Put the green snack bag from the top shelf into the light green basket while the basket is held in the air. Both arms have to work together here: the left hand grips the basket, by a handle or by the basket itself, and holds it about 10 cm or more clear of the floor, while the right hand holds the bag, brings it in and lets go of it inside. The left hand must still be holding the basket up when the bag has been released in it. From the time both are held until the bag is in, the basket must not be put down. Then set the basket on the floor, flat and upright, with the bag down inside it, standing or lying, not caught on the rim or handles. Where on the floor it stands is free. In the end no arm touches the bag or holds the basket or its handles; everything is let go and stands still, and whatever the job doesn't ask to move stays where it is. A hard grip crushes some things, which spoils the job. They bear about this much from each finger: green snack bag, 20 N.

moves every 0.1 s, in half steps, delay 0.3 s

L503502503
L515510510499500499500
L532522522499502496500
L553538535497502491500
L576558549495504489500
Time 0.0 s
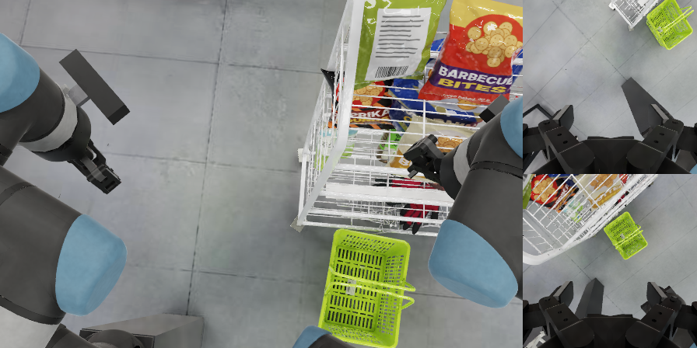C577 R567682284498600498570500428085 L446680296502600500567499425085

L598578561493506484500
L619600569490508481500
L637620573489508480500
L651640573488510476500
L663658568486510474500
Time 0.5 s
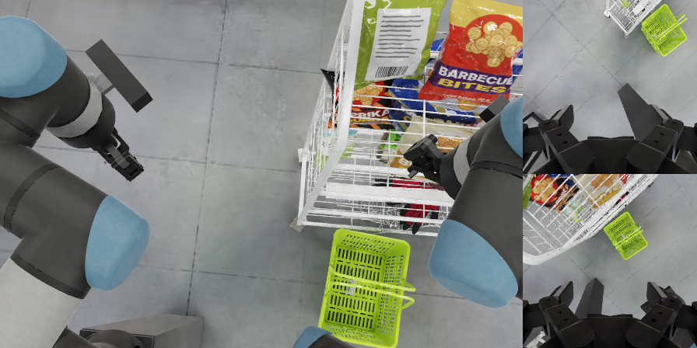C577 R567682284498600498570500428085 L455685302506600499565495425085

L672676560485512473500
L676692547485512470500
L634654529486510477500
L633664517485510476500
L632674501483512474500
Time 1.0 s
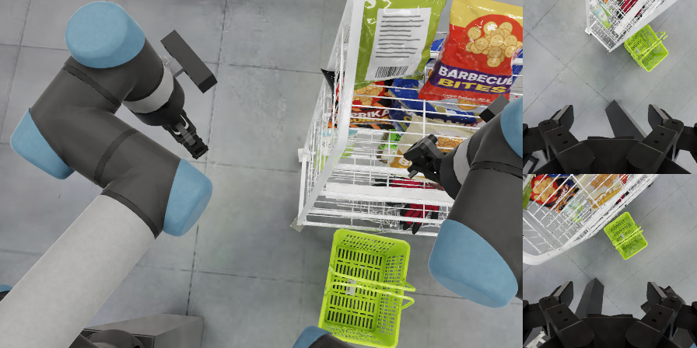C577 R567682284498600498570500428085 L478705313519598492560482422085

L640696487482514470500
L642712469481516469500
L608668468485512476500
L600672451483512474500
L589674434482514473500
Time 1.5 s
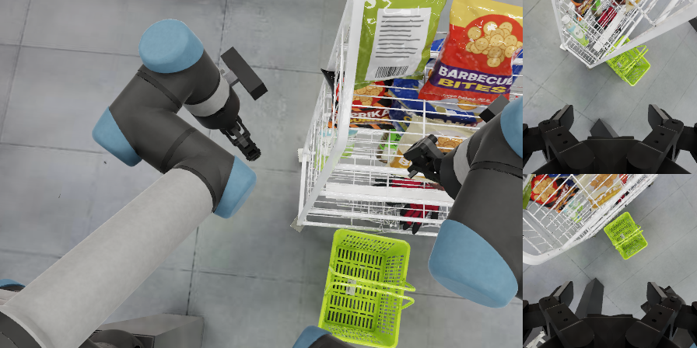C577 R567682284498600498570500428085 L500731316532593484552468420085

L585686412481514471500
L577692392478516468500
L563688375478516468500
L546676361476518470500
L530660352476518470500
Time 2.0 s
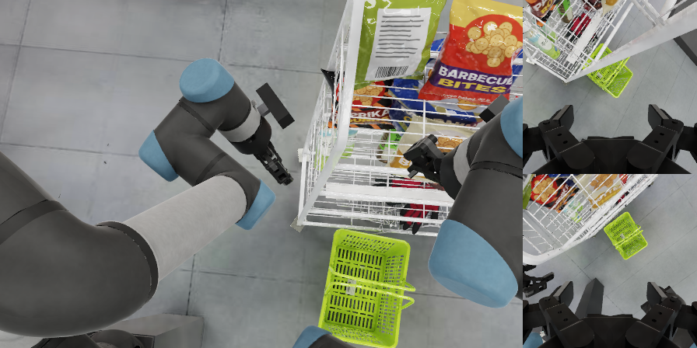C577 R567682284498600498570500428085 L516758309544586473540455420085

L513642346476516473500
L498624346476516473500
L487606348478516474500
L479588354479514476500
L470572362482514478500
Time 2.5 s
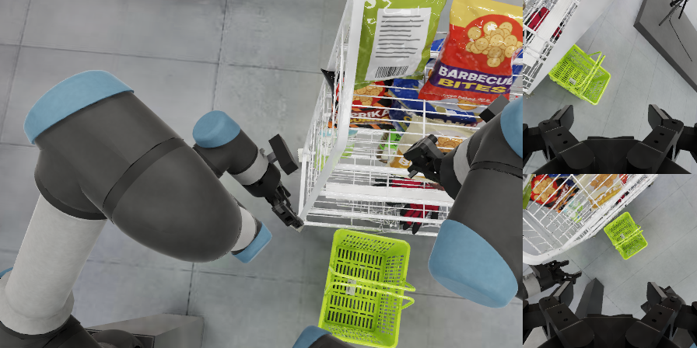C577 R567682284498600498570500428085 L524783290554574460525441424085

L467558374482512481500
L465544389485510484500
L466534405488508487500
L470524423489508491500
L477516444492506494500
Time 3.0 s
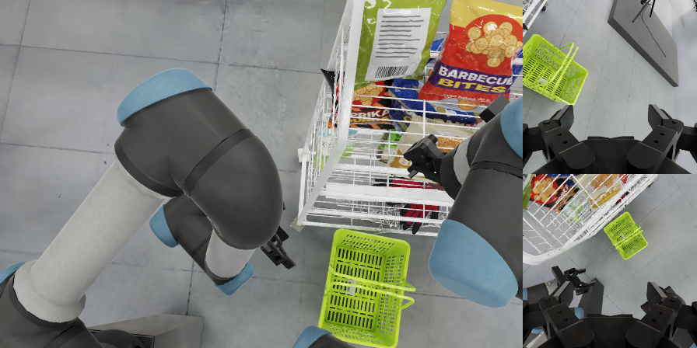C577 R567682284498600498570500428085 L521796270560562449511431429085

L484510463494504497500
L489506477
L493504484
L495504489
L494502491
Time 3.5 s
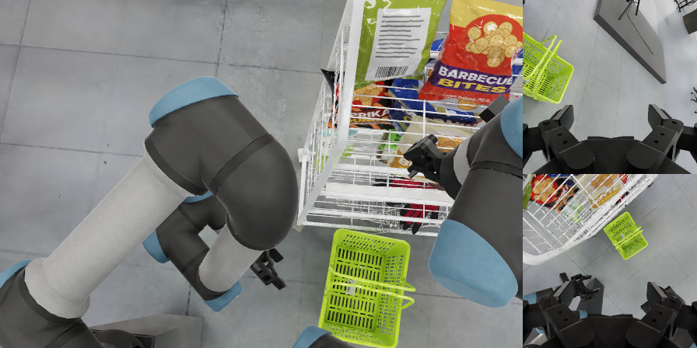C577 R567682284498600498570500428085 L518799259561557444505427432085

L494502494
L496502496
hold
hold
hold
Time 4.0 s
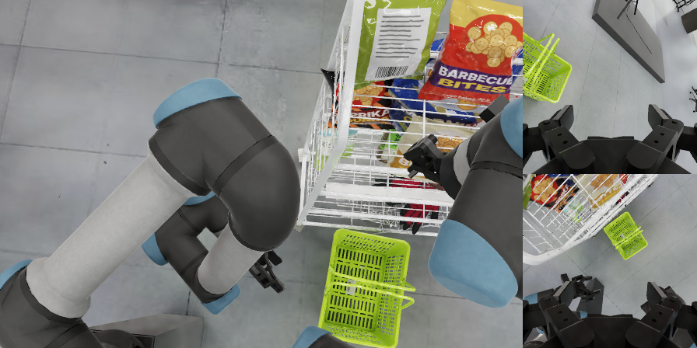C577 R567682284498600498570500428085 L517800258561556444505427432085

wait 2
L507506504
L518524510506502500500
L538552519511504500500
L562588529518508499500
L587626538526510498500
L612660544533514496500
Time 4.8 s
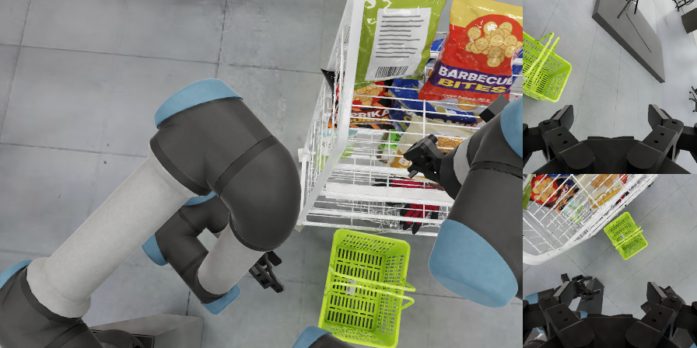C577 R567682284498600498570500428085 L518801258560556444505427432085

L636690546538514496500
L656714544545516495500
L625670532535512496500
L634680526538512494500
L643688518541512491500
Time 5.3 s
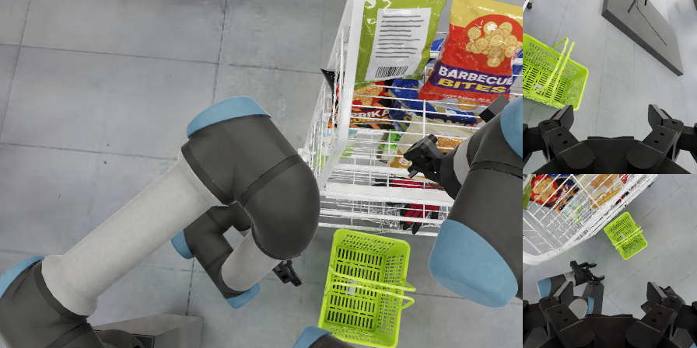C577 R567682284498600498570500428085 L533823264557564449499439421085

L661708511545512487500
L629666507537510489500
L634670495538510488500
L636670485538508485500
L642676474543508481500
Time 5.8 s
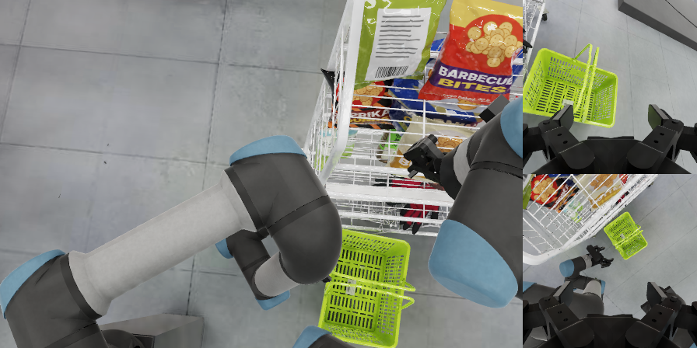C577 R567682284498600498570500428085 L553849267557571459492455411085

L642676463543508478500
L634666454543506475500
L618648447539504474500
L600628445534504475500
L582604446530502476500
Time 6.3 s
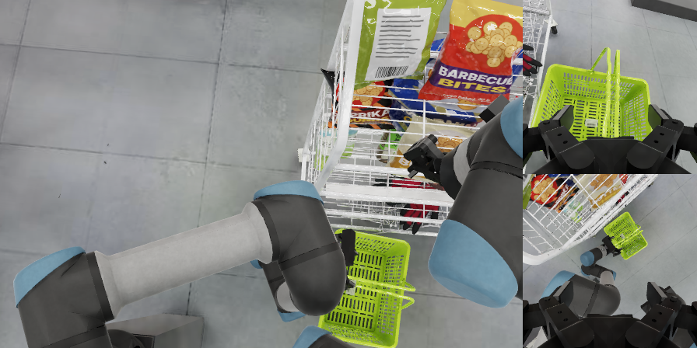C577 R567682284498600498570500428085 L575878265562574473484478404085

L566582450524502479500
L549562458519500482500
L533542468513500488500
L520526481507500490500
L512514489506500494500
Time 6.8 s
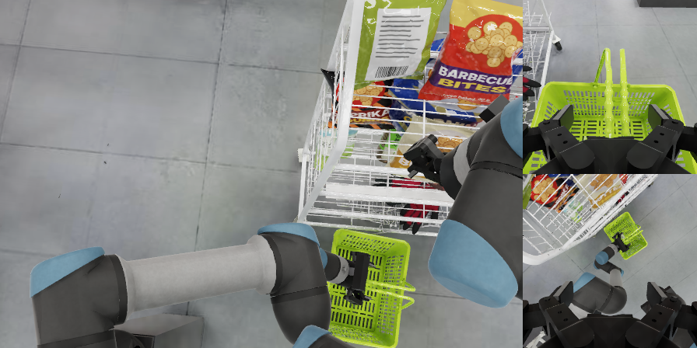C577 R567682284498600498570500428085 L588894257569570483481495402085

L507506496
L504502499
hold
hold
hold
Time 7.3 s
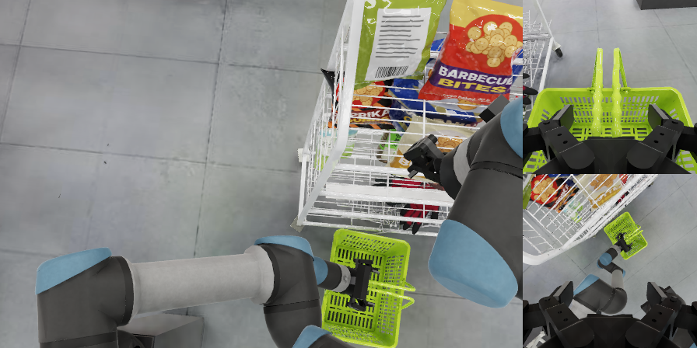C577 R567682284498600498570500428085 L591899254573567486481500402085

hold
R501500507500502500500
R507500527504508499500
R513502560509518497500
R521504599513530496500
R526508642520542495500
R528512679524552496500
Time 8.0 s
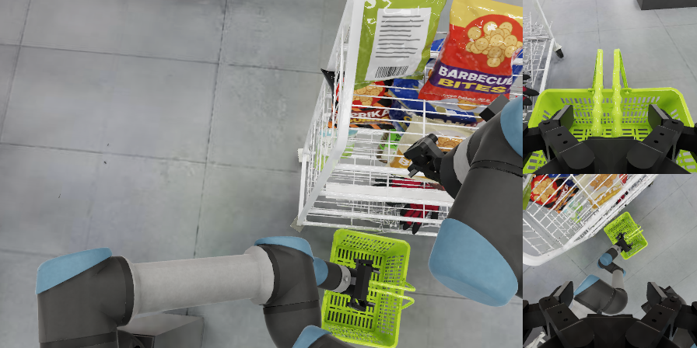C577 R568683285499600498569500427085 L591899254573567486481501402085

R525520710530560499500
R519528729534566501500
R510538743535568505500
R498546749538570508500
R489554744538568513500
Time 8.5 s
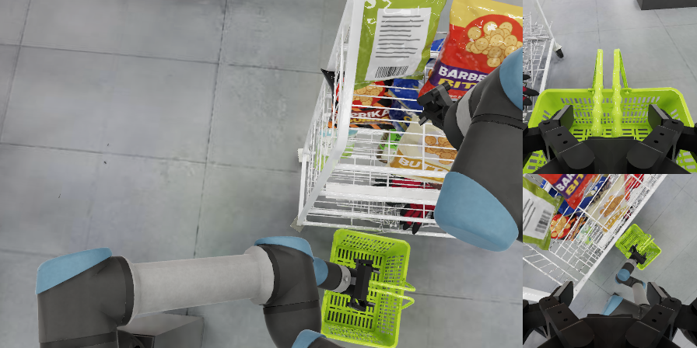C577 R571684305501600508551506414085 L591899254573567486481501402085

R479558732537566515500
R471560712534560518500
R466558683531552518500
R466550649525542517500
R473538610518530513500
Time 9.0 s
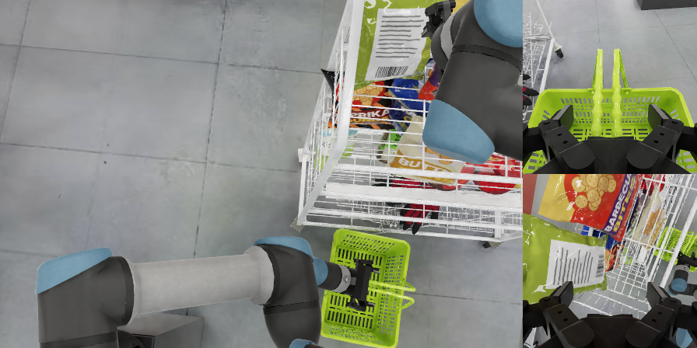C577 R572692341503597526518525405085 L591899254573567486481501402085

R480524572513520507500
R488514542507512504500
R494506523504506501500
R497502514
R498500507
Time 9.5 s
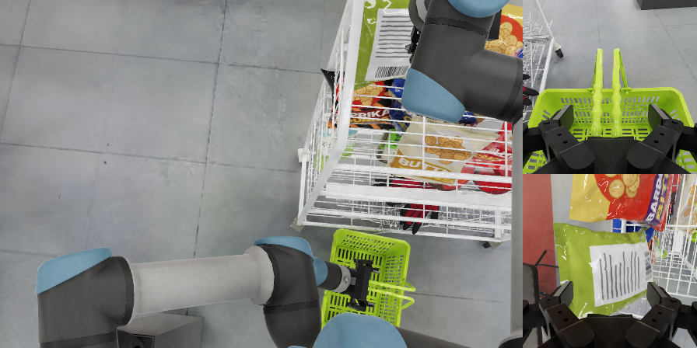C577 R567699362503593536496536407085 L591899254573567486481501402085

R500498506
R499498504
hold
hold
hold
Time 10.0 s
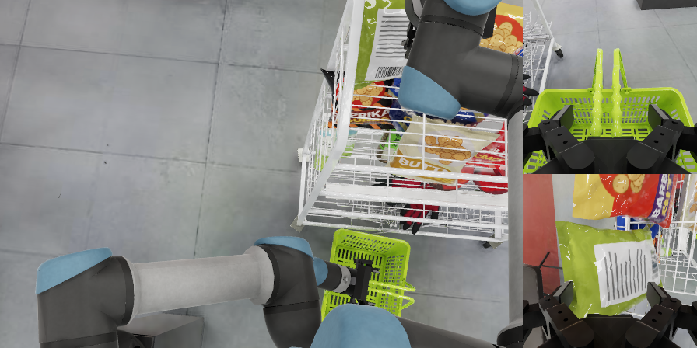C577 R567699364503593537493537407085 L591899254573567486481501402085

hold
hold
R499510501499498501500 L500500500500500500460
R494520506496496501500 L501500501499500499460
R494530506493496501500 L501500501499500499460
R496536507489496503500
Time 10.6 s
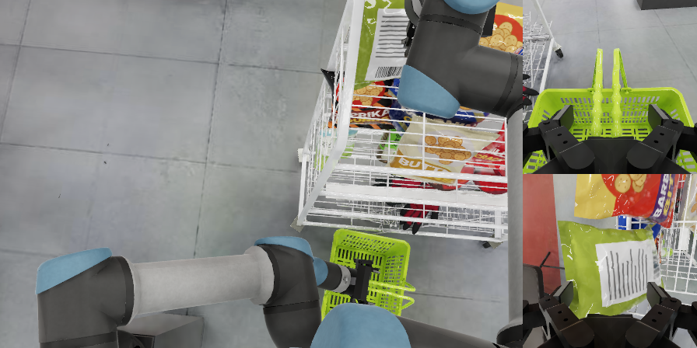C577 R567699364503593537494538408085 L591899254573567486481501402085

R496540504486498503500 L499500501499500501460
R497542503484498501500 L497502503499500501460
R497542494482498501500 L497502503499500501460
R497540489480498500500 L499500501500500500460
R499532479479500501500 L500498503500500500463
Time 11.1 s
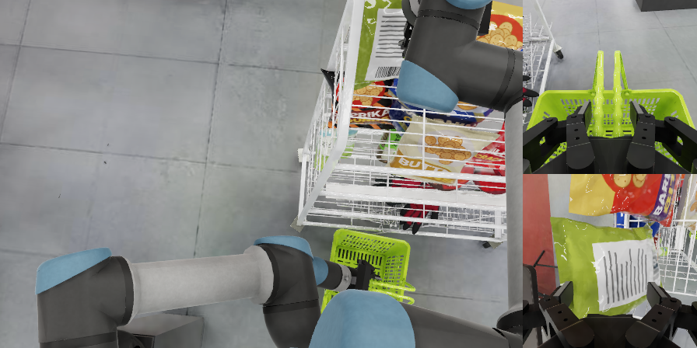C577 R566703365502594534495534406085 L592898254573567486481500402045

R499526470479500501500 L501498501500500500477
R499520465480500502500 L497488500500500500488
R499516462482500501500 L494480497500500500488
R499510459480500502491 L487476493500506500488
R498506458479500501491 L483474488501512499490
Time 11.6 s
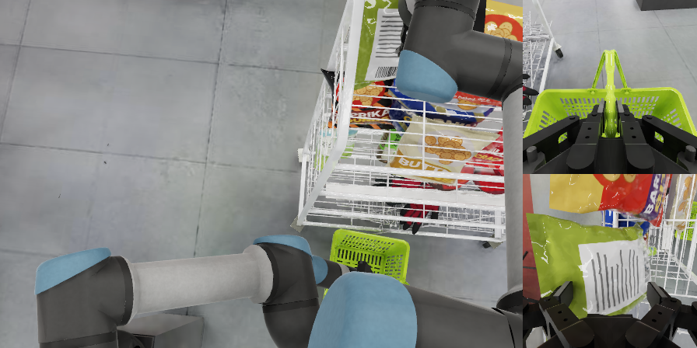C577 R566709362501597524495524403085 L591899255573567485481499402012

R499500456479500501484 L479476484501518499490
R498494455476500501484 L476478481501522499490
R498490455476500501483 L475478480501526499490
R498488455476500501486 L475480480501526499490
R498488463482500501491 L482482484500520497490
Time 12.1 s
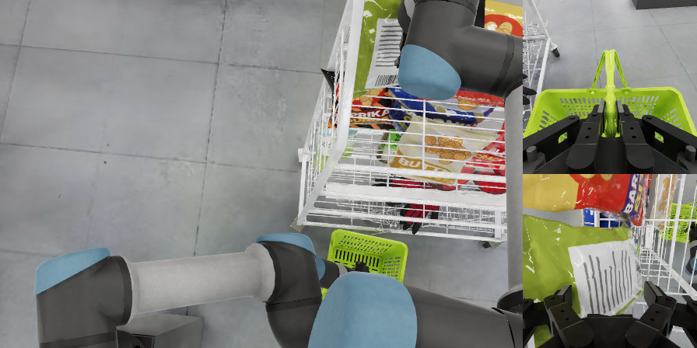C577 R566711357500599513495513401076 L588896253571568482476499403012

R498488466483500500485 L483484486500520497490
R498488469484500501491 L485486487500518497490
R496490470486500500493 L486486488501518499490
R496490470484500501486 L486486488501518499490
R498490472486500500491 L486486488501516499490
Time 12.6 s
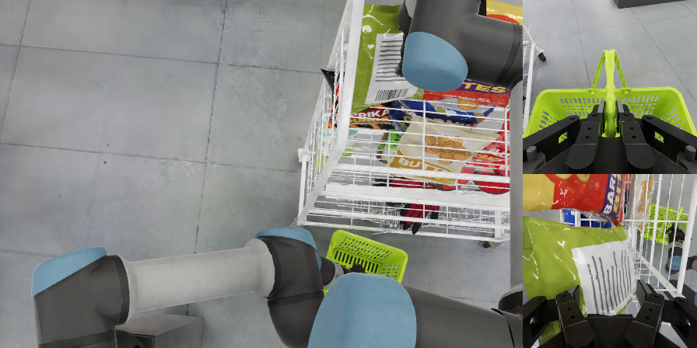C577 R565710351500600503494502400062 L584895251569567474466499406012

R498490472486500500493 L489488488501516499490
R499492476487500501493 L490488490501514499490
R498492477489500500491 L492488491500512497490
R498494480490500501492 L493488493500512497490
R499494482490500501493 L493490493499510499490
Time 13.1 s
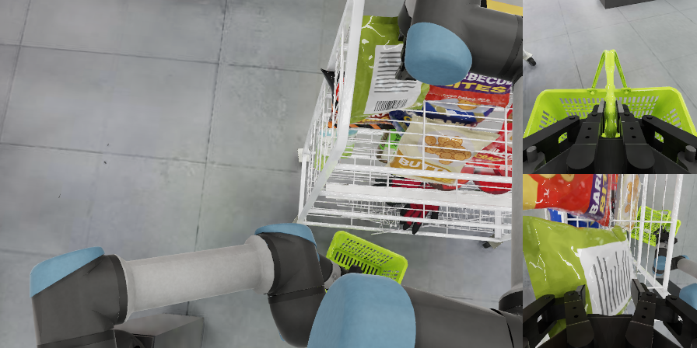C577 R565709347500600495495495400049 L581894249567567469458500409012

R499496482490500501493 L494490494500510500490
R499496484492500500500 L496490493500508500490
R499498484492500500500 L497490494501508499490
R499498487493500501500 L499490496501508499490
R499498487494500500493 L499492496501506499490
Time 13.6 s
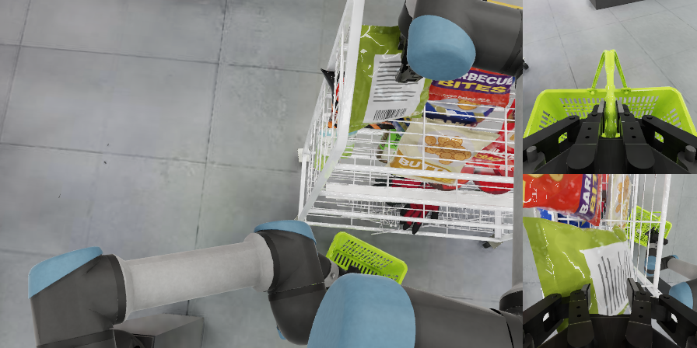C577 R565708345500599490495490401040 L579893248565567464453499412012

R499498490494500500493 L500492497501506499490
R499500490494500500493 L500492497
R499500490 L500492497500506497490
R499500490494500500500 L500492497500506497490
R500500489 L500492497500506497490
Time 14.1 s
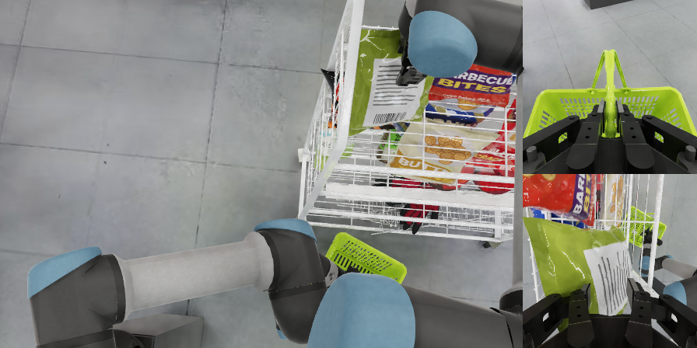C577 R565708343500599486495486401038 L577893247564567463450500414012

R500498489493500501500 L499492496501506499490
R500498489493500501500 L499492496500506500490
R499498490493500501500 L500492494
R499500490 L501492496500506500490
R500500492 L503492497
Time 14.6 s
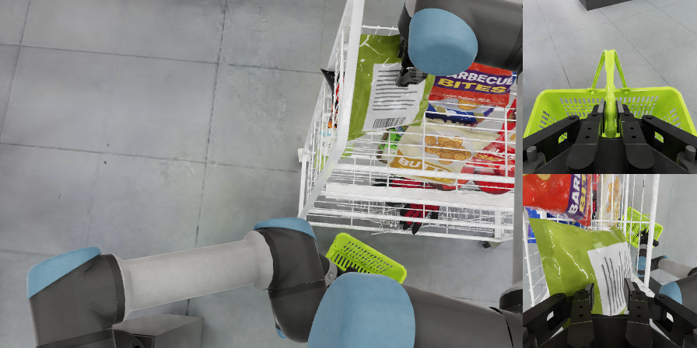C577 R565707341500599484495484401033 L576892246563567461447500415012

R499500493 L503492497
R500500494 L504492499
R500500497 L506492500
L506494500
L504496501
